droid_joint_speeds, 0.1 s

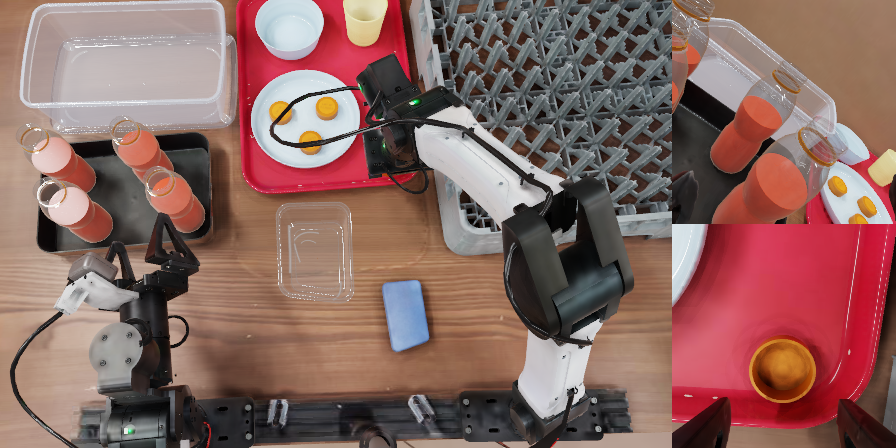R joints 27 116 85 -46 5 19, 393 -72 60, 24 1 -97, 12 -99 1, 51. L joints 2 3 0 -3 -5 -35, 242 283 171, 98 15 -10, 18 -79 59, 96. Camera 24 31 890, 30 -1 -95, -3 -100 0

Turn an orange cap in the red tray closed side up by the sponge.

[0.00, 0.00, 0.02, 0.00, 0.00, 0.00, 0.48, 0.00, 0.00, 0.00, 0.00, 0.00, 0.00, 0.00]
